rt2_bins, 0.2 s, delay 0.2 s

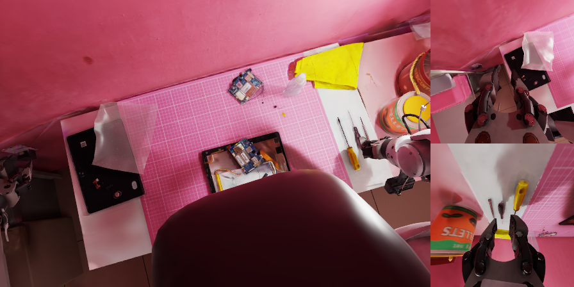R 217 -446 51, 25 0 -97, -1 100 0, 26. L 384 424 218, 66 -24 -71, -34 -94 0, 21. Camera 189 13 1015, 15 -4 -99, -27 -96 0

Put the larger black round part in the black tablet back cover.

0 127 128 128 128 129 128 199 128 128 128 128 128 128 210
